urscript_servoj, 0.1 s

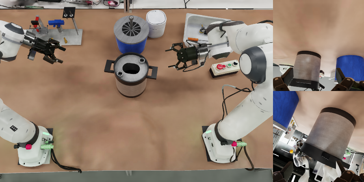R joints 33 5 -25 -146 87 105 4, 396 -225 214, -6 95 -29, -87 -19 -45, 87. L joints -34 5 37 -138 -61 112 -47, 443 370 179, -7 -78 -62, 100 -2 -10, 88. Camera -288 -23 1250, 42 -2 -91, -2 -100 2
servoj([0.5748, 0.0877, -0.4362, -2.5443, 1.5223, 1.8260, 0.0658]) # right
rq_move(1) # right
servoj([-0.6007, 0.0950, 0.6483, -2.4029, -1.0566, 1.9534, -0.8284]) # left
rq_move(0) # left

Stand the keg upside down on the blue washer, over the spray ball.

servoj([0.5499, 0.1643, -0.4277, -2.6546, 1.6924, 1.6477, 0.0416]) # right
rq_move(0) # right
servoj([-0.6116, 0.1373, 0.6007, -2.4519, -1.2510, 1.8517, -0.6835]) # left
